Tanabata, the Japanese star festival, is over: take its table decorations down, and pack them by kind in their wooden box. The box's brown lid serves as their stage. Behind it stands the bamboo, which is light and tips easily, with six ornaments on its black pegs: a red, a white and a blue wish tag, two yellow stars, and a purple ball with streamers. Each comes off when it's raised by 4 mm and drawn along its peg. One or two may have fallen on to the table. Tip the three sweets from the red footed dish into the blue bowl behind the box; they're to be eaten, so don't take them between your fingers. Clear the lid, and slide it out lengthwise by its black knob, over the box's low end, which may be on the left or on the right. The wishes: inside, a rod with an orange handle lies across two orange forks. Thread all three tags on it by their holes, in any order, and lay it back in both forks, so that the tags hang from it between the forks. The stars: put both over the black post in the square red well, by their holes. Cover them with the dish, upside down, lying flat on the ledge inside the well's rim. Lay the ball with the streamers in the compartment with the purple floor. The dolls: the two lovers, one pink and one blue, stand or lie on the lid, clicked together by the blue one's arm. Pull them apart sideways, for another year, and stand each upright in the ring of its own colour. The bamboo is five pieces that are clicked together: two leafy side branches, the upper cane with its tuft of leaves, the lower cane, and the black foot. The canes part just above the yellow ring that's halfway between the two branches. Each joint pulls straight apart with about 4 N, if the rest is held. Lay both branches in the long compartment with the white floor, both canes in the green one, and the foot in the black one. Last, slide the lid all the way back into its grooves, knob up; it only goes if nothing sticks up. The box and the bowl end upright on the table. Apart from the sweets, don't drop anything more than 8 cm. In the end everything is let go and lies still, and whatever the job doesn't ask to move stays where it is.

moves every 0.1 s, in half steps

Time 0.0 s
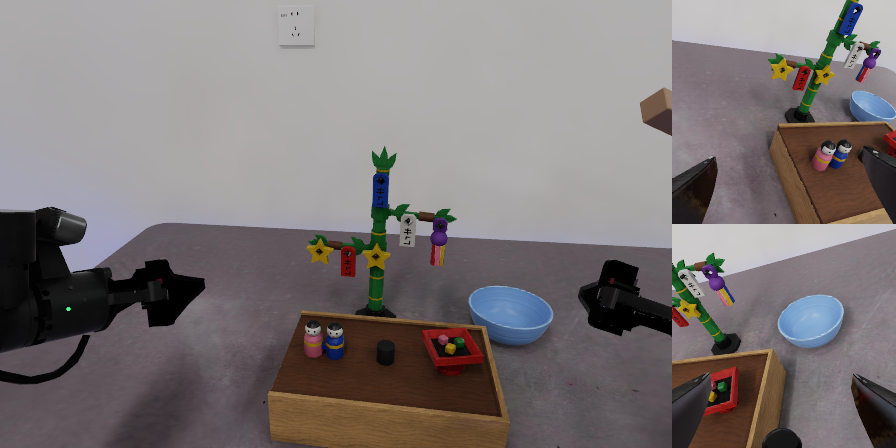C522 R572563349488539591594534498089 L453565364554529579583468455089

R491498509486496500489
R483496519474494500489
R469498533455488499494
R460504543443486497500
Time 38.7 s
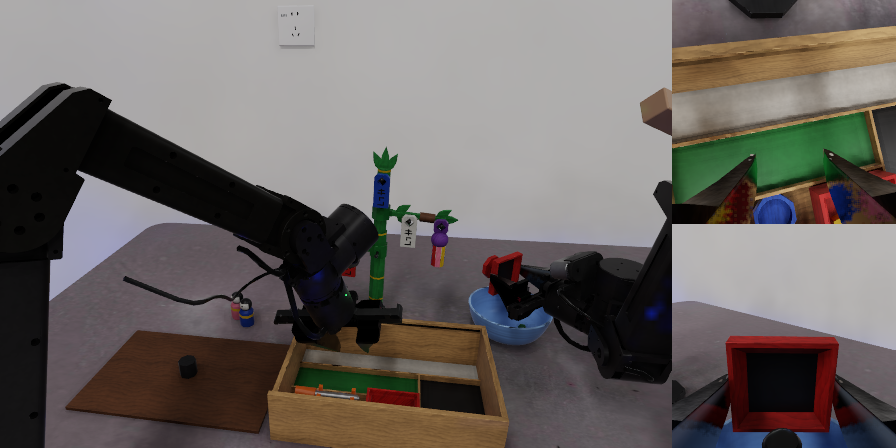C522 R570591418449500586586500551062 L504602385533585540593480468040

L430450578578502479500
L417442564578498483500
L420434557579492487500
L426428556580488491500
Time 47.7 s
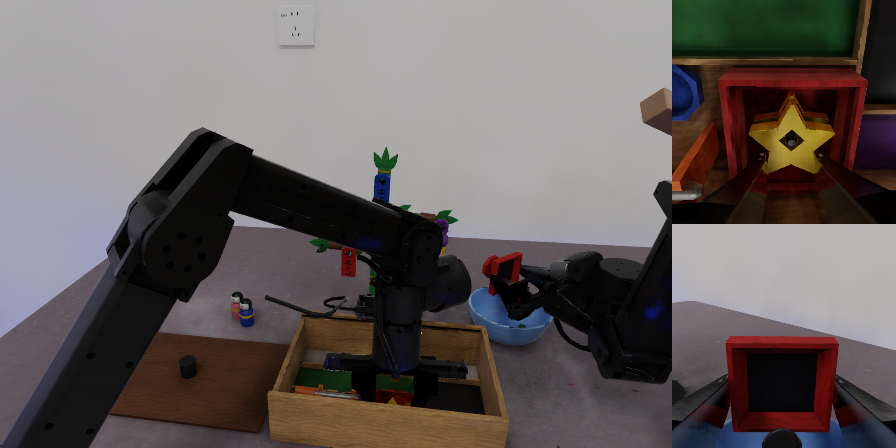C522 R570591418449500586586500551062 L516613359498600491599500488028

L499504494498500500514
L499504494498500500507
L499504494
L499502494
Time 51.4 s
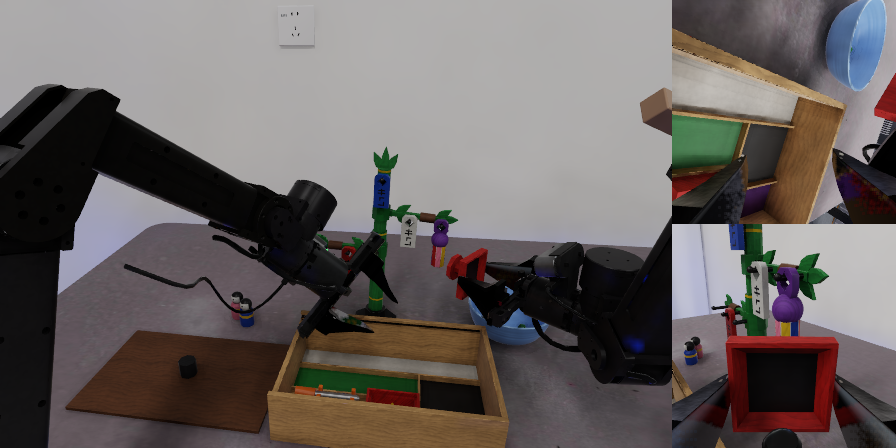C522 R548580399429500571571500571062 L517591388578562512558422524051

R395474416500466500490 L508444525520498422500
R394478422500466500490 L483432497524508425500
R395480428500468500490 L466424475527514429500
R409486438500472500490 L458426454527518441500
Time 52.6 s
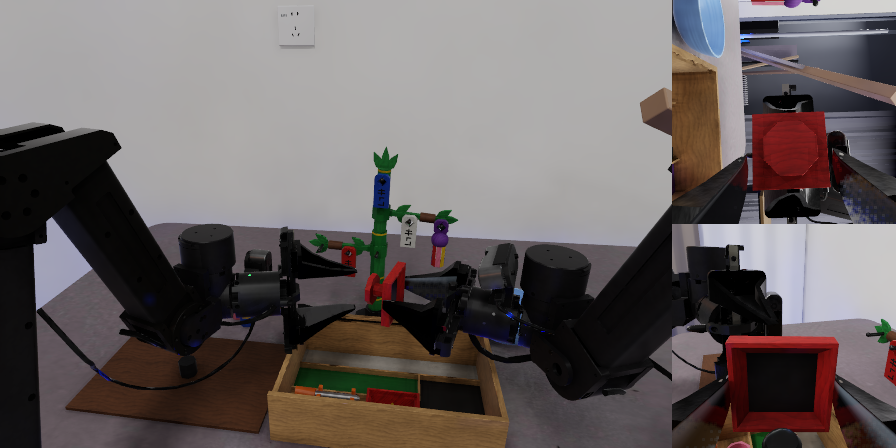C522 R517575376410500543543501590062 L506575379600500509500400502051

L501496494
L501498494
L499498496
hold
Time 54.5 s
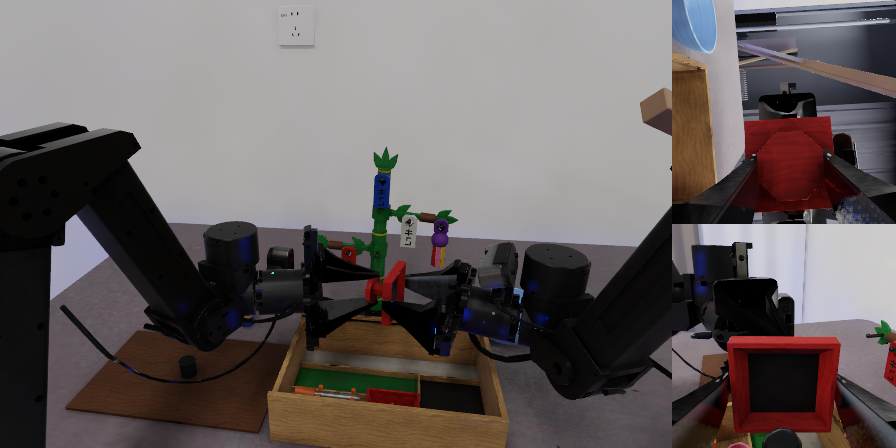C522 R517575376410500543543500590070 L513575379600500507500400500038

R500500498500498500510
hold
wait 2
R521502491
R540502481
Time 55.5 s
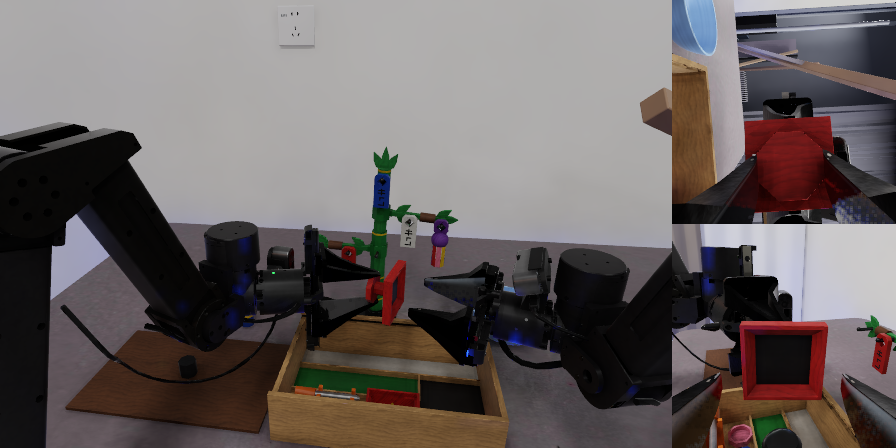C522 R525574373410500543543500590075 L513575379600500507500400500038

hold
hold
hold
hold
R522502511498508500500
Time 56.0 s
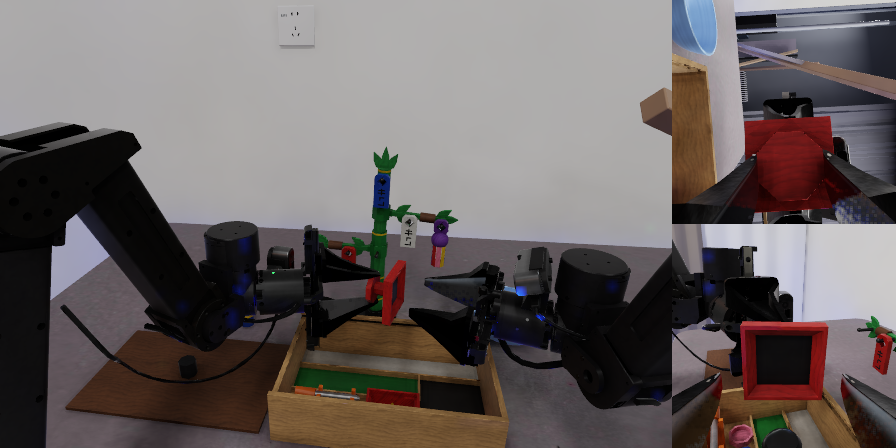C522 R525574373410500543543500590075 L513575379600500507500400500038

R545504525496516499500
R577504540496526499500 L521508515496492511490
R597504549494532499500 L543514529491482520490
R607502548494536501500 L560530533488472540490
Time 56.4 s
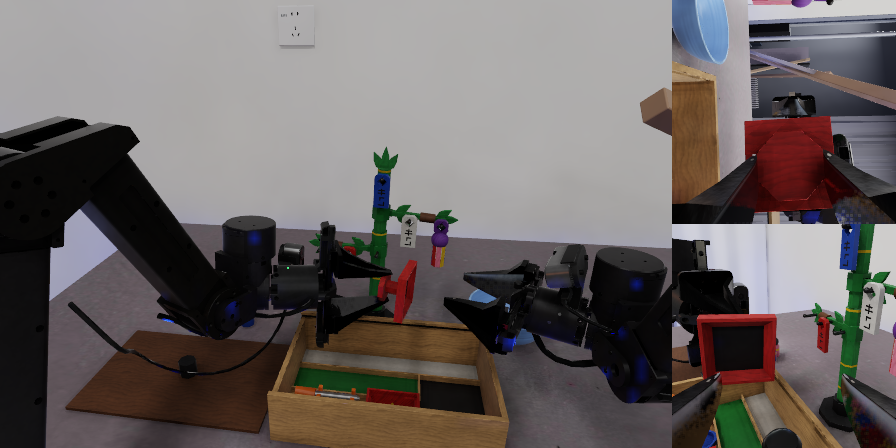C522 R541575380419502558558502581075 L519576382599509513508400503038

R608502541494536501500 L564542530489468555490
R596502531494530501500 L544548511495470568490
R583502523496526501500 L521554495498474575490
R561500516496518501500 L494544477505484578490
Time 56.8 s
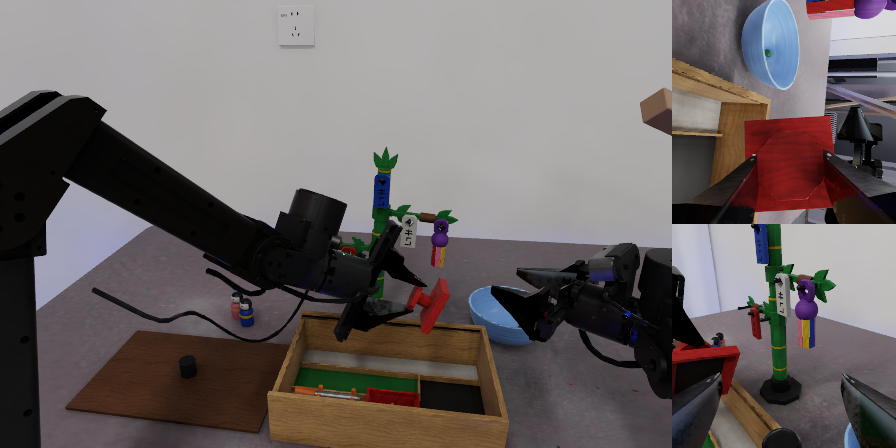C522 R558576386431504573573505569075 L528583383584547527546412510038

R547500513498514500500 L474536466508490578490
R523500506498508500500 L453522457512496577490
R509498503 L442510453516502576490
L440506453520506576490
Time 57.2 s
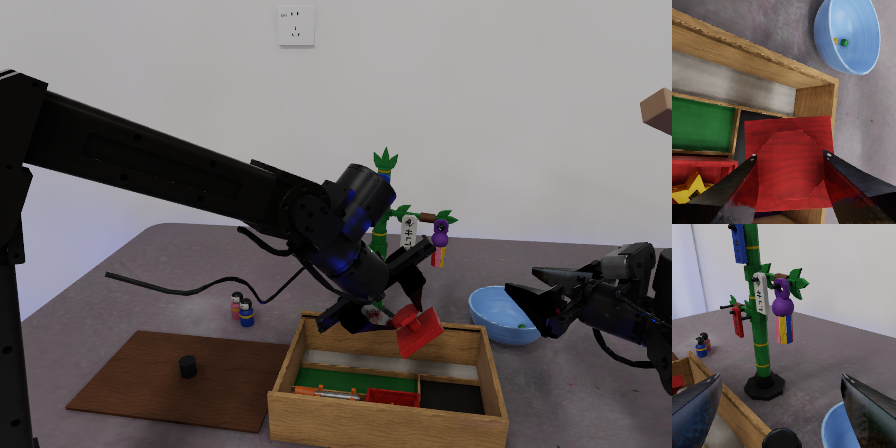C522 R562576386434504575575506565075 L522585375554577533581442503038

L444506452522510575490
L460516452524514575490
L474526452526516573490
L486536462524514559490
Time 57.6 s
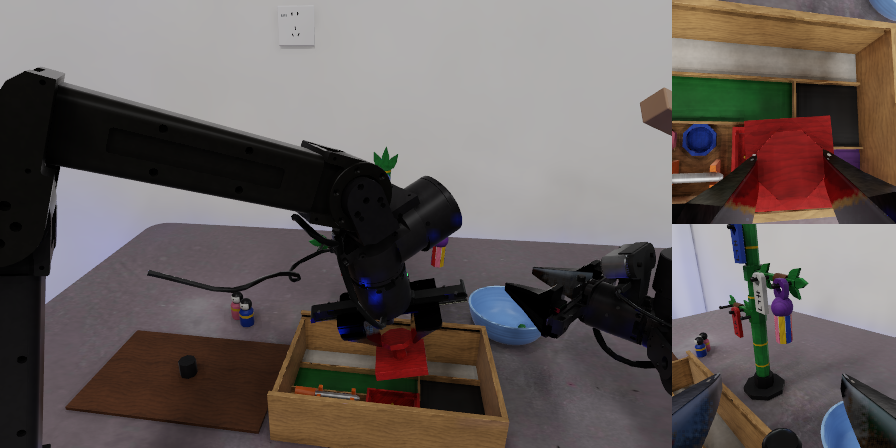C522 R563576386435504576576506565075 L518588365522589540598483486038

L490538475524512547490
L491548497516504526490
L493558507510500513490
L496554515505498503490
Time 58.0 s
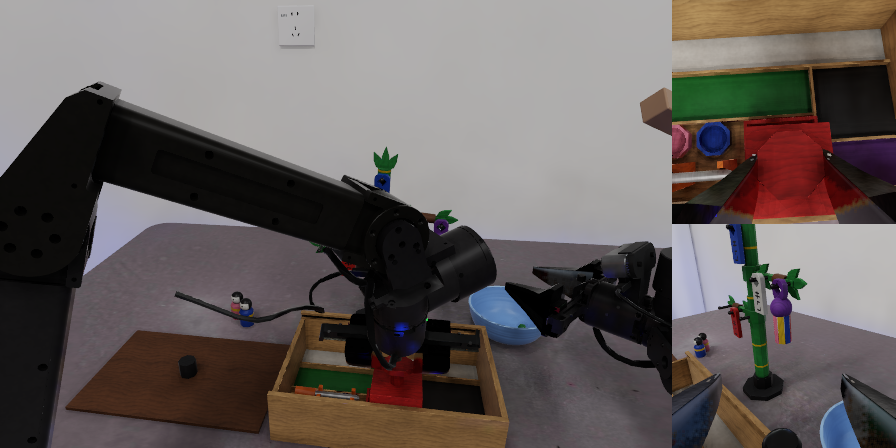C522 R563576387435504576576506565075 L518595364511587548598498481038

L495560509
L493544497497498505490
L495516497
L495504497
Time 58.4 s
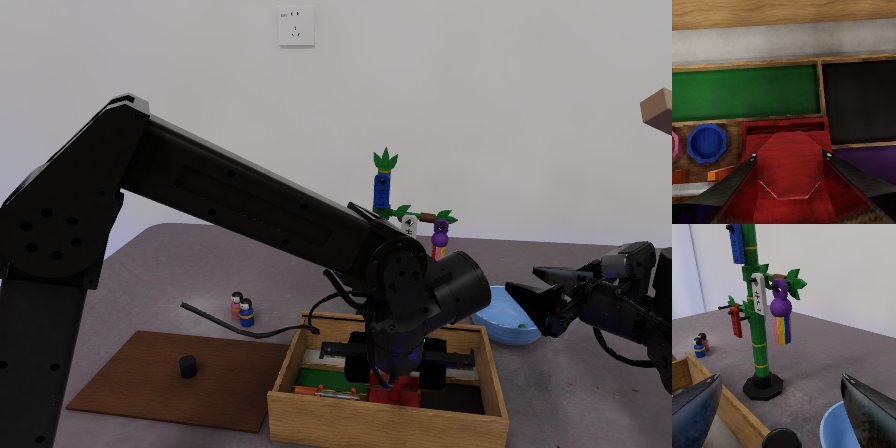C522 R563576387435504576576506565075 L517601365510587548598499482038

L495504497
L495504497
L495504497
L495504497
L495504497
L497502496
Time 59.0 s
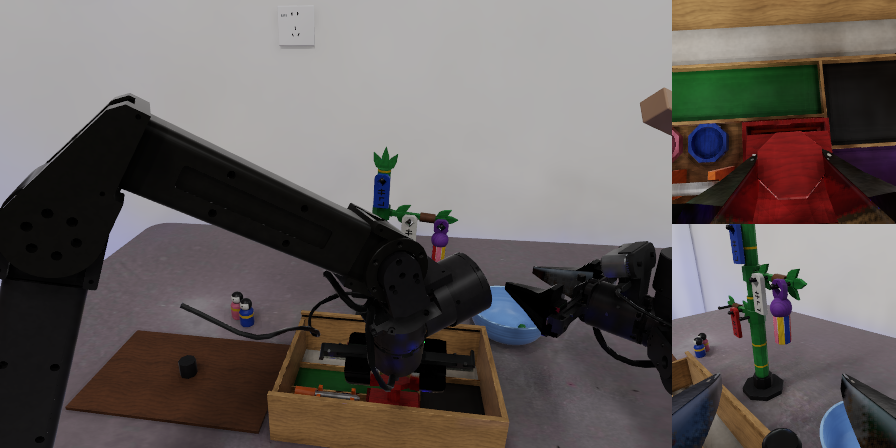C522 R563576387435504576576506565075 L517602364510587548598499482038

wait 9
L497506496498500500490
L499510496496500499490
L499512496
L501512496
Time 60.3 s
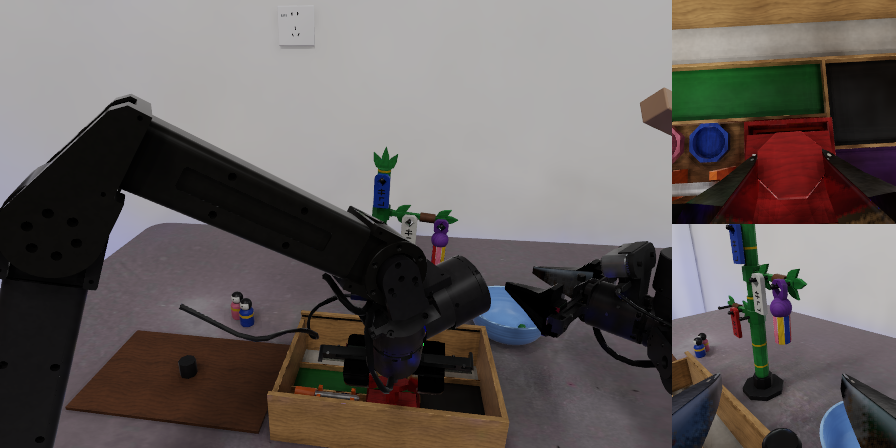C522 R563576387435504576576506565075 L517602365509587549598499482038

L503510495
L503508495
L503506495
L503506495
L503506495
L503506495
L503506495
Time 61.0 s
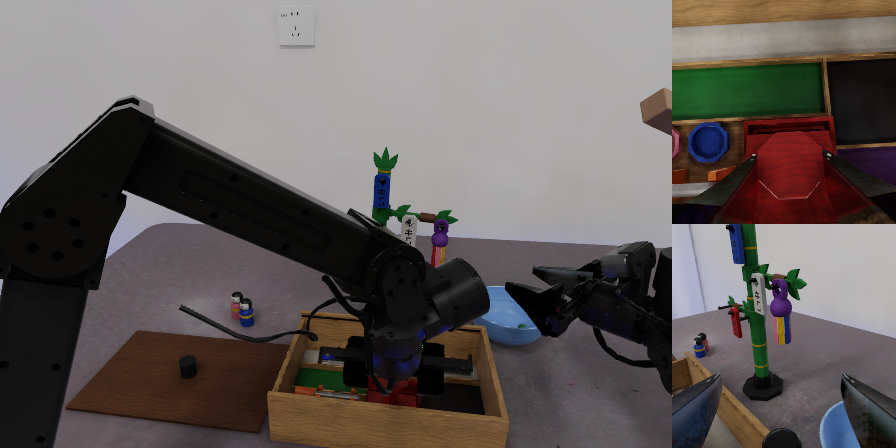C522 R563576387435504576576506565075 L517603365509587548598499483038

L503504495
L503502495
L503502495
L503502495
L503502495
L503502495
L503502493
L503502491
L503502491
L503502491
L503502491
L503502491
L503504491
L503506491
L503508491
L503510491
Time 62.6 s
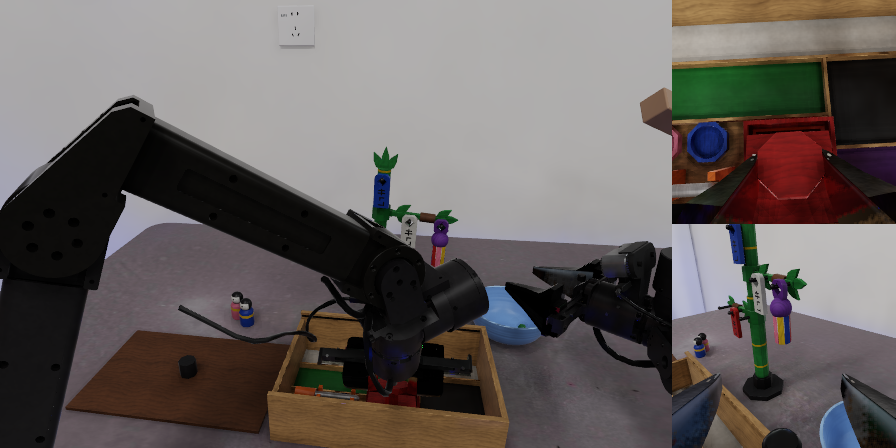C522 R563576387435504576576506565075 L517603365509587549598499483038

L503512491
L503516491
L505516493
L505516493
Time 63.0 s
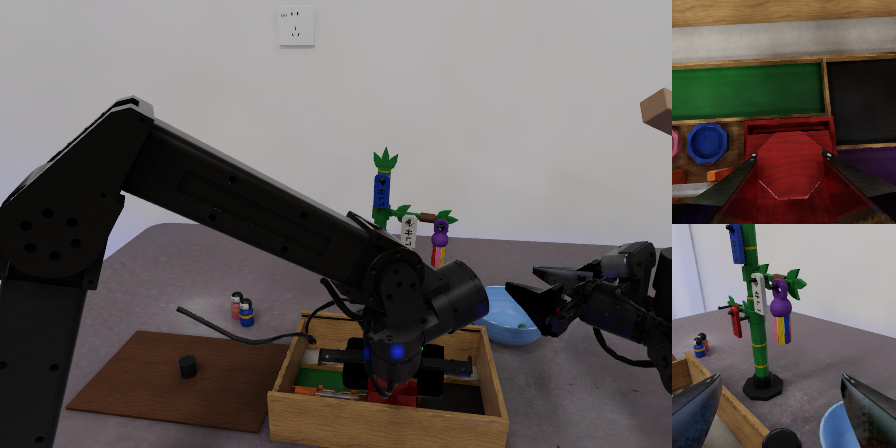C522 R563576387435504576576506565075 L517603364510586549598499482038

L503516491
L503516493
L503516493
L503516493
L503516491
L503516491
L503506493
L503496493
L503488491496500501490
L501480492
L499482496
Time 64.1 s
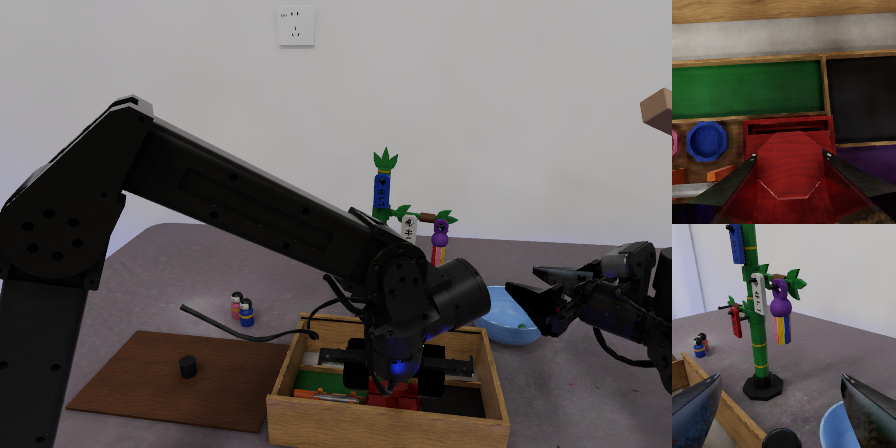C522 R563576387435504576576506565075 L517603363509588546598499482038

L500484502
L501488506506500501490
L501494506506500501490
L501494506506500501490
L501492506506500501490
L501492506506500499490
L501492506506500501490
L501492506506500501490
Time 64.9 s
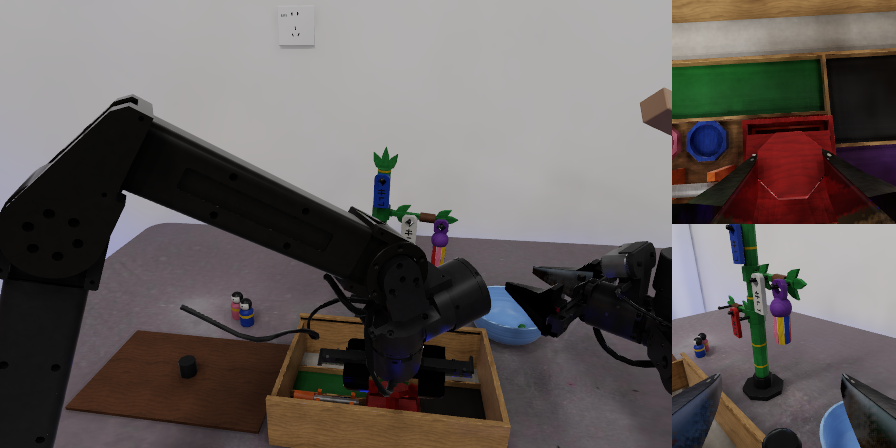C522 R563576387435504576576506565075 L517603363509588546598499482038

L501492506506500501490
L501492506
L501492506
L501494506
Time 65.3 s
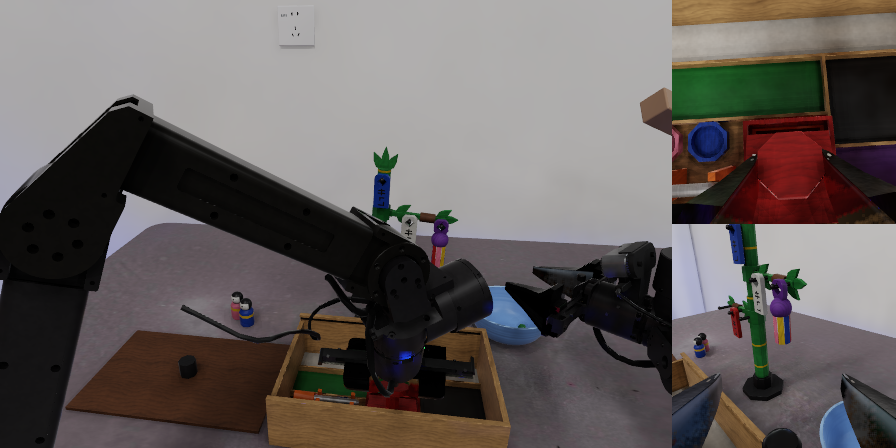C522 R563576387435504576576506565075 L517603363508588547598500482038

L501494506
L501496506
L501496504
L501496504
L501498504
L501498504
L501498504
L501498504
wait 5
L498500498500500500490
L497502494498500498490
L497504494
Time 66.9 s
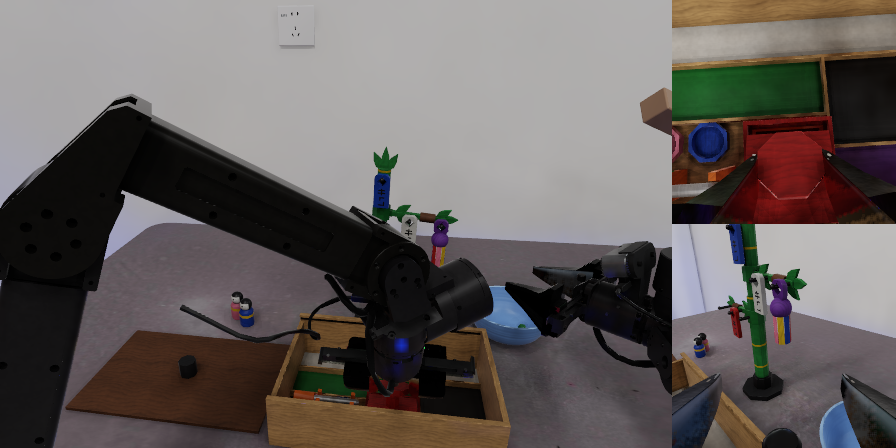C522 R563576387435504576576506565075 L517603363509588547598500482038

L497508494
L497508494
L499506494
L499504494
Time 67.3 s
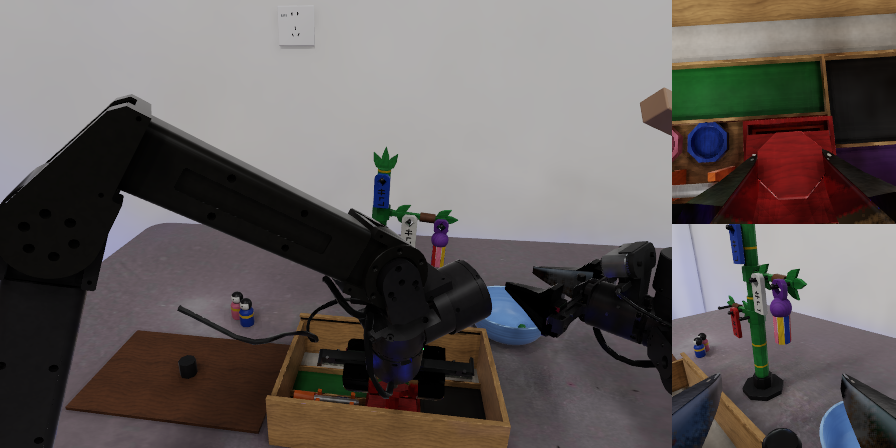C522 R563576387435504576576506565075 L517603363509588547598499482038

L499504494
L499504494
L499504494
L499504494
L499504494
L499502494
hold
L499502496
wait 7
L499502494
L499502492
L499502492
L499502494
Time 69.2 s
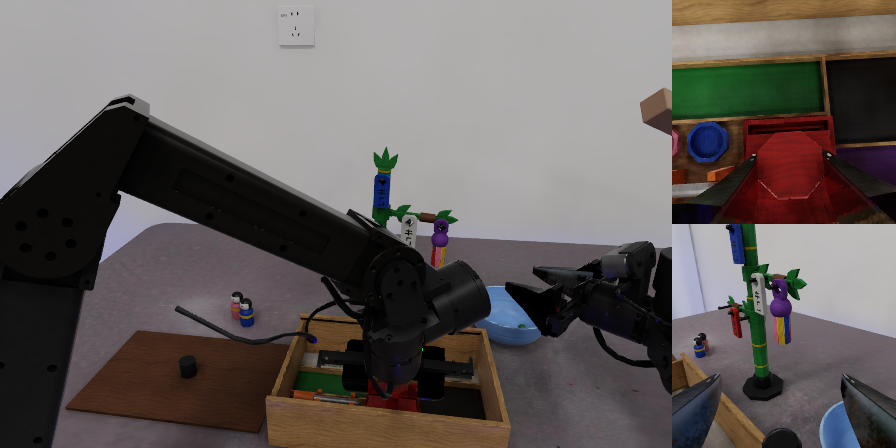C522 R563576387435504576576506565075 L516603363510588547598499482038

L499502494
L499502494
L499504494
L499506494
L499508496
L499510496
L499514496
L499516496
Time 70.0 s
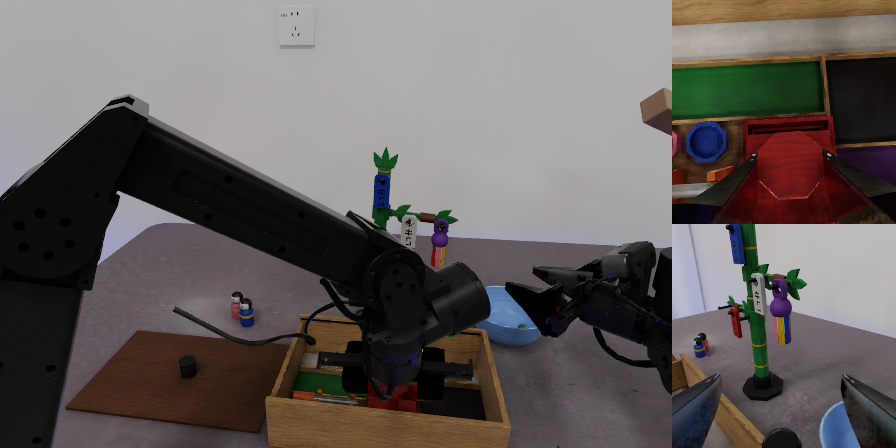C522 R563576387435504576576506565075 L516603362510587548598499482038

L499516496
L499514496
L499514496
L499514496
L499514496
L499514496
L499514496
L499514496
L499504496
L499496496
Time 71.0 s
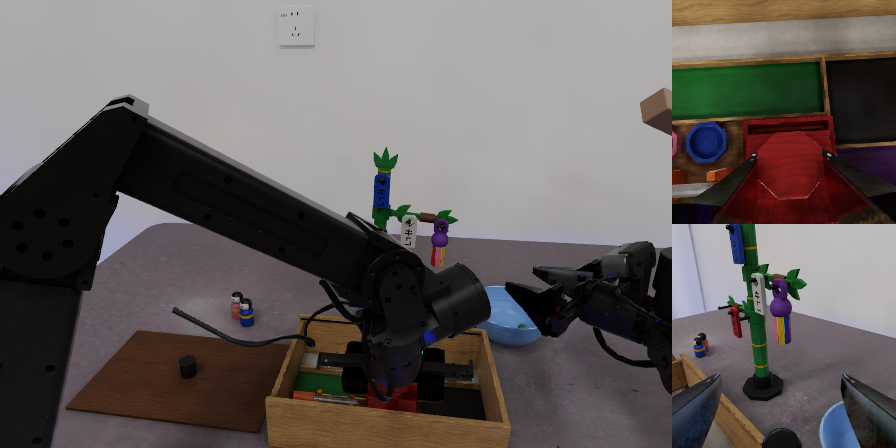C522 R563576387435504576576506565075 L516603362510587548598499482038

L497488494
L497480496
L500482500
L501486506
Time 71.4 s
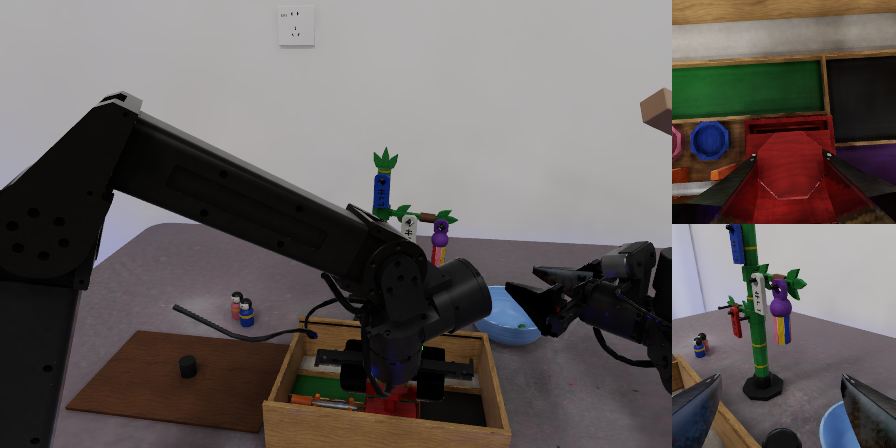C522 R563576387435504576576506565075 L516602360509589545598500482038

L503496508
L503500508
L503500508
L504500510
L504498510
